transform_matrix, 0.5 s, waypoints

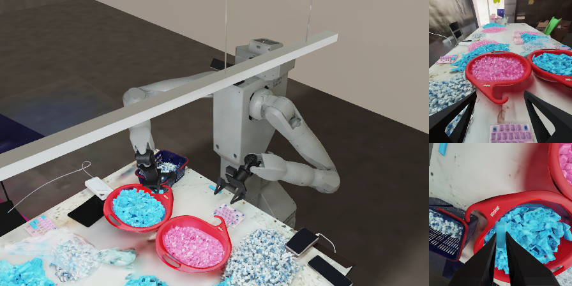R 586 -27 154, -19 3 -98, 81 58 -14, 17. L 442 254 188, 93 1 -36, 0 -100 -3, 89. Base. Head 0 55. Camera 1411 1083 1344, -61 -56 -56, -67 74 0
right matrix: -0.563 0.805 -0.188 0.586 0.816 0.577 0.027 -0.027 0.130 -0.138 -0.982 0.154; gripper: 0.017
left matrix: 0.359 0.004 0.933 0.442 -0.025 -1.000 0.014 0.254 0.933 -0.028 -0.359 0.188; gripper: 0.089
base: 0.000 0.000 0.000
head: 0.000 0.953

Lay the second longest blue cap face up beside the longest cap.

right matrix: -0.561 0.806 -0.187 0.544 0.817 0.576 0.032 -0.010 0.133 -0.135 -0.982 0.153; gripper: 0.010
left matrix: 0.363 0.000 0.932 0.443 -0.030 -0.999 0.012 0.254 0.931 -0.033 -0.363 0.187
head: 0.000 0.956
